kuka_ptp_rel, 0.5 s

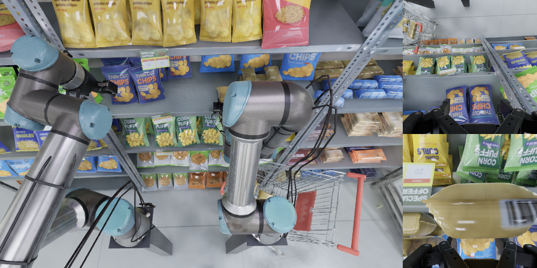R joints 89 -61 141 -238 -88 0, 559 -143 48, 93 2 -37, -2 100 1, 72. L joints 72 -127 113 -102 -83 -15, 366 331 309, 45 -2 -89, 2 100 -1, 88. Camera -160 -4 877, 53 -1 -85, -2 -100 1

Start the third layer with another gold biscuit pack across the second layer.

R: GRIP(59.4)
